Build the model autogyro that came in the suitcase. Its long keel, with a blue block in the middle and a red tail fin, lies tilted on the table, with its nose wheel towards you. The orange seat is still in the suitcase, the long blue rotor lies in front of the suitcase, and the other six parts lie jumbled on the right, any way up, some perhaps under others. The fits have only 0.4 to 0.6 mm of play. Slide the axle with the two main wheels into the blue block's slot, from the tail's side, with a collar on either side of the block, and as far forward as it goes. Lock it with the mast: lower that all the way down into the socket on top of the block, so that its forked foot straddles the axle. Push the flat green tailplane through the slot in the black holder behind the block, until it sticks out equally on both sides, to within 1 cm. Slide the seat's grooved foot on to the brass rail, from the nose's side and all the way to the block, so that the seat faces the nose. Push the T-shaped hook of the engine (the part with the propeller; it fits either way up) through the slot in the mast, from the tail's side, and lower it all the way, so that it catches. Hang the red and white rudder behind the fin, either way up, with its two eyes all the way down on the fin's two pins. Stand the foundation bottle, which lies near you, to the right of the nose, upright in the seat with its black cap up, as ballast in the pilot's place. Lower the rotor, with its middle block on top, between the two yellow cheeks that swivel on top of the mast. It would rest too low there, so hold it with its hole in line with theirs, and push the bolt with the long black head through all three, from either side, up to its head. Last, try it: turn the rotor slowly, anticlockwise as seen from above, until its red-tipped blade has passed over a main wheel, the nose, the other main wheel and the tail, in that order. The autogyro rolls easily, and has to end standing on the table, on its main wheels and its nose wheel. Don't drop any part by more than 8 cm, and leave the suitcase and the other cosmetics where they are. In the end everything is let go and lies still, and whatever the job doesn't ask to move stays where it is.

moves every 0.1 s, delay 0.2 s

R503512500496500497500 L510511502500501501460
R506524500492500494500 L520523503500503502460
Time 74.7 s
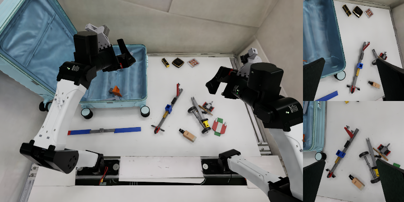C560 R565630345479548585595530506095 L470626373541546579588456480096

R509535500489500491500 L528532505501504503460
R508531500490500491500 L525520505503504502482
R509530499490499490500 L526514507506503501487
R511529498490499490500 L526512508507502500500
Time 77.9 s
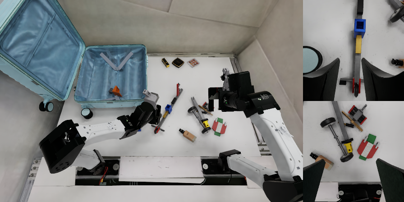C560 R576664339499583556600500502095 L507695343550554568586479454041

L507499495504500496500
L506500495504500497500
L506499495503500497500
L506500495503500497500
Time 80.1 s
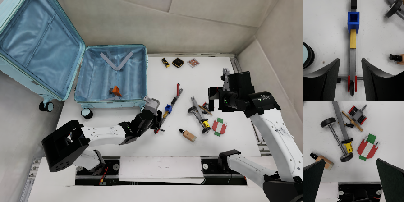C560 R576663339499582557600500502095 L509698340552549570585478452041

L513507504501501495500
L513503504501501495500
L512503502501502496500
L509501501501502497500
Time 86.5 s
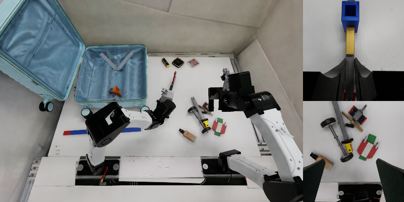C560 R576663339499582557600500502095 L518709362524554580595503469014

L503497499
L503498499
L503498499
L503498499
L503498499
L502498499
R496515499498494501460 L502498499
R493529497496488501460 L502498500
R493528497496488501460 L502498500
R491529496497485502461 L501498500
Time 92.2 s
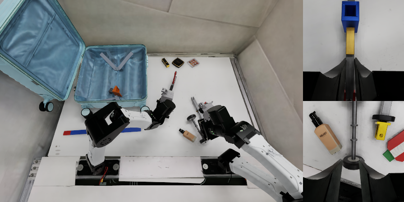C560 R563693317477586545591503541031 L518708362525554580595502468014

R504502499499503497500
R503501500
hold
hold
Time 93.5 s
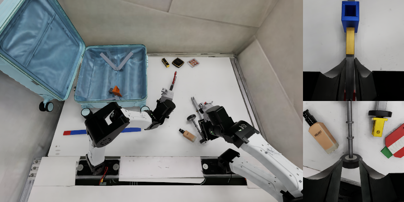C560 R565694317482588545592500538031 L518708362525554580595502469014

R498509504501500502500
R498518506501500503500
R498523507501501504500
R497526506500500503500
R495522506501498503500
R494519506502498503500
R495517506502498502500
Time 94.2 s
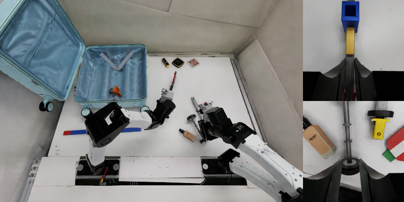C560 R565700318481587545593501536031 L518708362525554580595502469014

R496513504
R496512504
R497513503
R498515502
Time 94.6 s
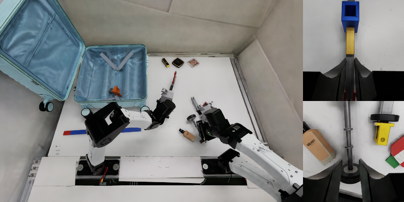C560 R564703320480587546593502536031 L518708362525554580595502469014

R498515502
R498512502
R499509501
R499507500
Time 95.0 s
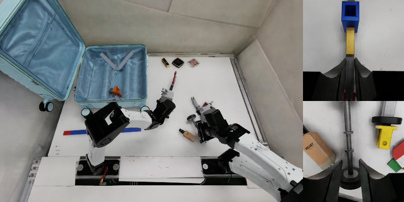C560 R564706320481587546593502536031 L518708362525554580595502469014

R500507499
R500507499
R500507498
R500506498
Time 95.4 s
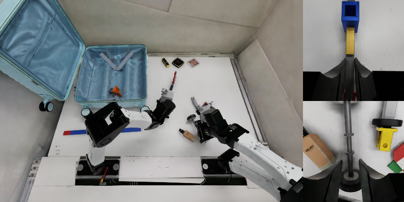C560 R563706321480586546593502536031 L518708362525554580595502469014

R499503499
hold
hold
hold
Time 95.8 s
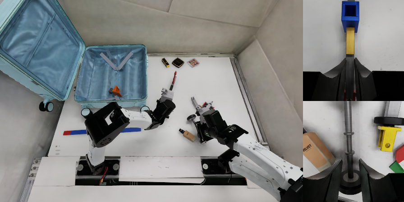C560 R563708320480587546593502537031 L518708362525554580595502469014

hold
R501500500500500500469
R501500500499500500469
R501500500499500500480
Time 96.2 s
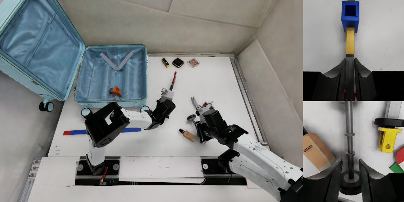C560 R563707320479586546593502538026 L518708362525554580595502469014

R500500499499500500491
R500500499500500500491
R500500499500500500491
R501496500
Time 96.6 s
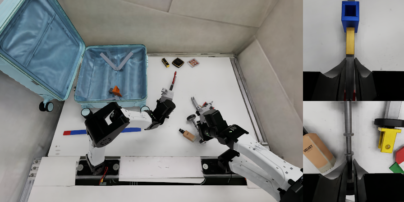C560 R563707320479586546593503538010 L518708362525554580595502469014

R501491500
R501483500
R500474500
R499463501
R498456503
R498466502
R500479500
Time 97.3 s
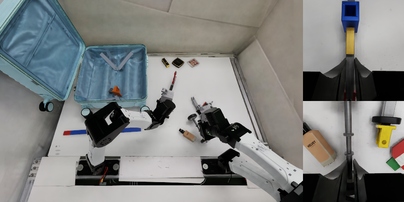C560 R563700320479587545593503537010 L518708362525554580595502469014

R501491498
R501493499
R499492502
R498491503
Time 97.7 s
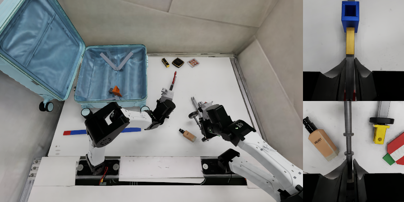C560 R564697319480587544593503537010 L518708362525554580595502469014

R497491504
R497492504
R498495503
R499498501
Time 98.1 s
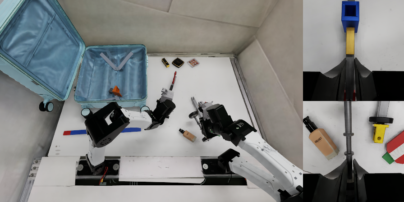C560 R564696320479587545593503537010 L518708362525554580595502469014

hold
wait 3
R499487506498495498491 L504500499499496500490
R499474513496490495491 L508500498498491501490
R498465517495487494491 L510499498497487501490
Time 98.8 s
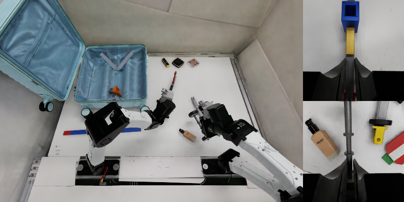C560 R563694320478586546592503538010 L518708362525554580595502469014

R499465520494484493491 L512501496496485501490
R501471515492482493491 L509510494494484503490
R502472512492482493491 L501521492493484507490
R502473515492480494491 L496526492492483509490
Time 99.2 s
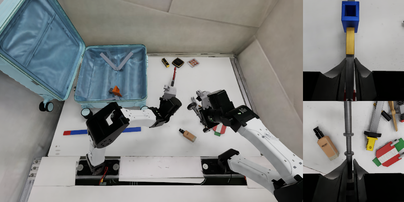C560 R562681329478589541588500548010 L524700364519552583598496480014

R502474516491479495491 L494525491492482510490
R502477515491480496491 L494521492493482509490
R504479518491479497491 L491519492495486509490
R503480518491478498491 L487520492497491509490
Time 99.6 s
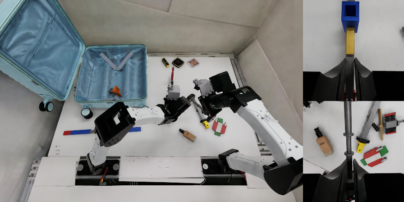C560 R562670338476591534579498561010 L528702363506557582600496495014

R503482517491479499491 L483522492497494510490
R501487521491478501491 L484522494498496511490
R498491522491477502491 L486521495498497510490
R496496518491479502491 L488520496499498510490
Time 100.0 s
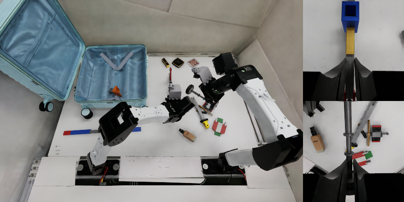C560 R563663347474592528569498572010 L528701363502559581600495501014

R490503520492479503491 L490518496499498509490
R485509520492479504491 L493512496499499506490
R484510519493481505491 L496505497499500503490
R478516520493482505491 L497503498
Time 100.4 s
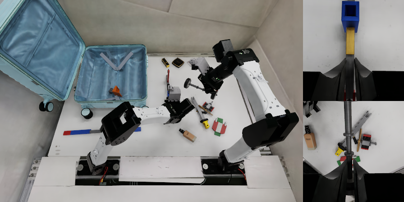C560 R563660358469593520555501584010 L525705362496559581600502503014

R475520518493483506491 L497503499
R471522520493483506491 L498503499
R476518511494487505491 L498503499
R473521509494486505491 L498502499
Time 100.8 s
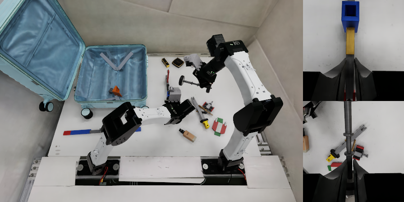C560 R558664370464592512540504592010 L525706362495558581600503504014

R471522508494485506491 L498502499
R466525515495484507491 L498502499
R472523509494487506491 L498502498
R472527505493488506491 L499502498
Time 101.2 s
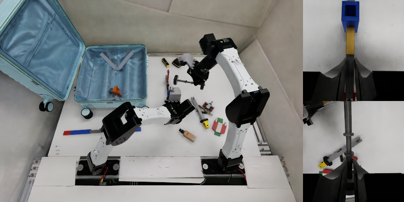C560 R552670377460591507528505596010 L525706362495558581600503504014

R471526504494487506491 L499502497
R467528509495486507491 L499502498
R472524503494488506491 L499502498
R473530500493488506491 L500502498
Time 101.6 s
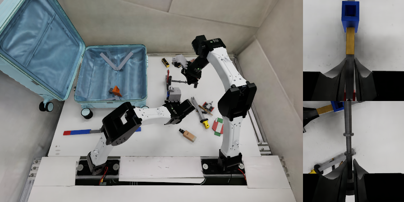C560 R545677383457590501518507598010 L525706362495559581600503504014

R473531498493488506491 L501502498
R472531500494488507491 L501501498
R472536498494489506491
R475536495494491506491
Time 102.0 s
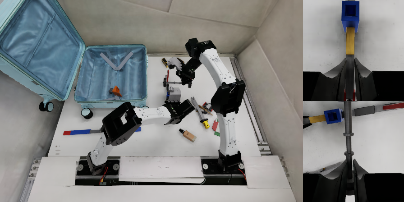C560 R540686387455589496508509599010 L524706361495559581600504503014

R479531494495492506491
R483526492495494505491
R486526490494495504491
R488527487494497503491
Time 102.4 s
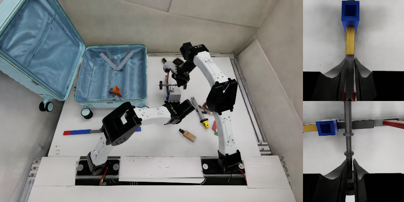C560 R536693389454588493501509600010 L524706361495559580600504503014

R489526485493497503491
R490523485493498503491
R490515487495498504491
R490514488495498504491
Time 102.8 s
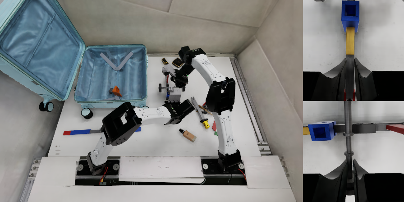C560 R535700389454588491500510600010 L524706361495559580600504503014

R491515485495498504491
R491511486495498504491
R491508485495498503491
R493506486495498502491
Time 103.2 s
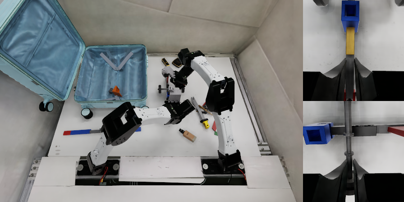C560 R534703389453588491499510600010 L524707361495560580600504503014

R494506485495498502491
R494505485495498502491 L501499501
R494505485495498502491
R494505485494498501491 L501499501
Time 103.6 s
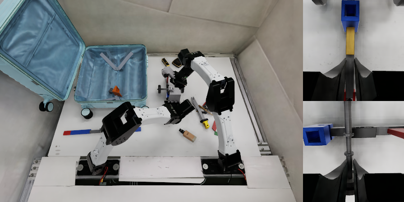C560 R534703389452587491499509600010 L524707361495560580600504503014

R495505485494498501491 L501499501
R496505486495499500491 L501498501
R497504488495499500491 L501498502
R499503491497499499491 L501498502
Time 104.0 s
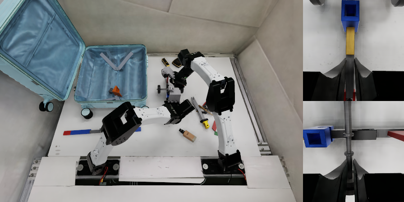C560 R533704388450586490498510599010 L524707361495560580600504503014

R501496500 L501498501
R503495504 L501498501
R503495504 L501498501
R503495504 L501498501
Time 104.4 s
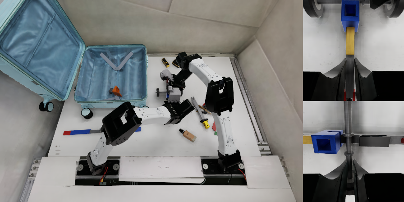C560 R532706385451586486496514599010 L524707361495560580600504503014

R502495505 L500499501
R502496505 L500498501
R501497504 L500498501
R501499502 L500498501
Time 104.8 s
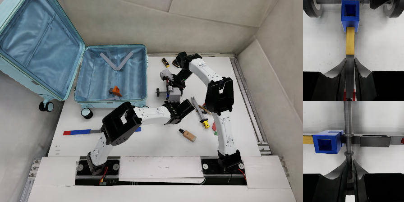C560 R532705385451586486496514599010 L524707361496560580600504503014

L500498501
L499498501
R500502500 L500499501
R498505500500501501491
R498507499
R497509496
R497510492
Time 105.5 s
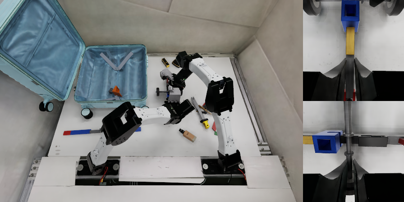C560 R531705385451586487496513599010 L524707361496560580600504503014

R497507493
R497501496
R499500497 L500498501
R499500497
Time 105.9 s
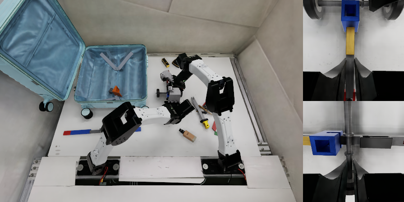C560 R532707384450586486496514599010 L524707361496560580600504503014

R499500497
R499500497
R499501497
R499501497
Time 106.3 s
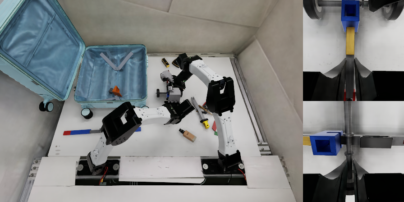C560 R532707384450586487496513599010 L524707361496560580600504503014

R499500497
R499500498
R499500498
R499501498
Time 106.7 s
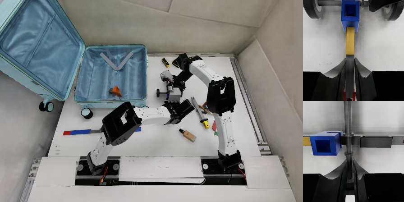C560 R532707384450586488498513599010 L524707361496560580600504503014

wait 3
R497501498
R495501497
R495501497
R495501497
R497501498
R498501498
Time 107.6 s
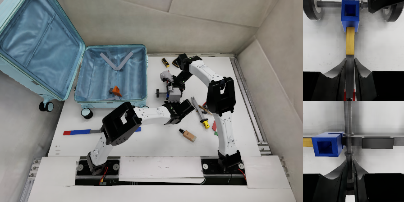C560 R531707383450586487497513599010 L524707361496560580600504503014

R498501499
R498501499
R498501499
R498501499
R498501499
R499501499
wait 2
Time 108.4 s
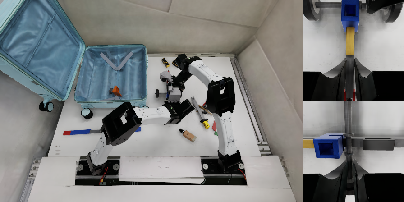C560 R531707383450586487497514599010 L524707361495560580600504503014

hold
R499501499501500500491
R499501498502500500491
R499501497
R500502497
R503501499
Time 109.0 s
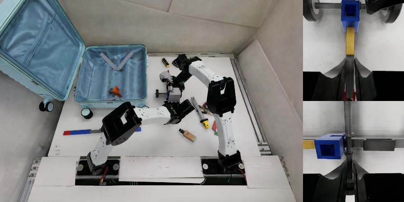C560 R530707382449585488497512599010 L524707361495560580600504503014

R505501498
R503501497
R500501496
R500501495
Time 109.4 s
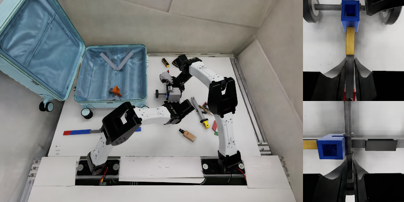C560 R530707382449585489497511599010 L524707361495560580600504503014

R500501494
R501501496
R501501497
R501501498
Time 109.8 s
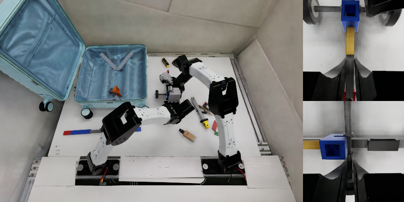C560 R530707381449585490497510599010 L524707361495560580600505503014

R501501498
R502501498
R501501498
R501501498
R501501498
R501501498
R501501498
R501501498
R501501498
R501501499
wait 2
R501500495
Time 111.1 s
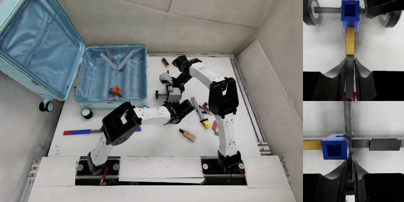C560 R530707381449585490497511599010 L524707361495560580600505503014

R500500491499499500491
R500500487
R500500488
R499500493
R499499495 L500501500
R499499493 L500503501502500500490
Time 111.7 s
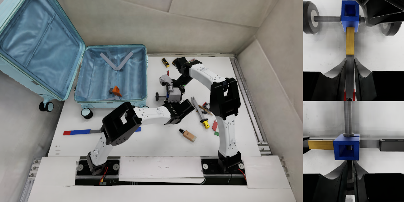C560 R530707377450586488496511599010 L524707361495560580600505503014

R499499492 L500503501
R499502492 L500506501503500500490
R497505493 L499509502505499500490
R497506494 L498510503505499500490
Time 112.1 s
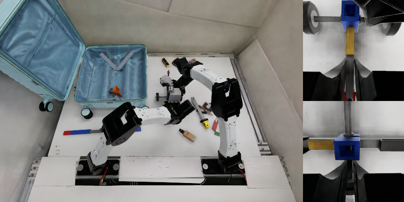C560 R531707376450586490497509600010 L525707360495560580600505502014

R497506494 L498510503505499500490
R497506494 L498509503504499500490
R496505493497499501491 L498509502504499500490
R496505493497499501491 L498509502504499500490
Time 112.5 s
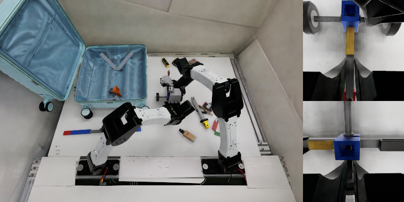C560 R531707377450586491497509600010 L525707361496559580600504502014

R496505493497499501491 L498509502504499500490
R496505494497499501491 L498508502503499500490
R496505494497499501491 L498507502
R496505494497499501491 L498506502
